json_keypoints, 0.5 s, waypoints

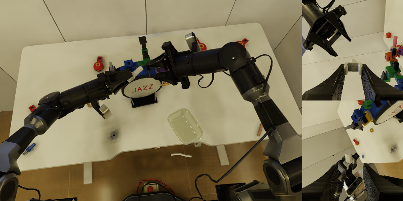R 339 -49 338, 26 80 -54, -41 -41 -82, 41. L 340 31 309, 35 -94 2, 19 5 -98, 26. Camera -7 -15 868, 43 -3 -90, -7 -100 -1
{"right": {"points": [307.5, -145.1, 402.2, 351.5, -36.4, 362.7, 326.8, -61.3, 313.2]}, "left": {"points": [297.5, 143.0, 306.5, 344.2, 31.8, 286.5, 335.4, 29.6, 331.8]}}

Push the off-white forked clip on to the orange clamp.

{"right": {"points": [325.0, -100.0, 374.5, 369.7, 10.3, 339.2, 344.4, -14.7, 286.4]}, "left": {"points": [297.7, 142.7, 306.4, 342.0, 31.0, 299.3, 338.2, 30.0, 318.9]}}
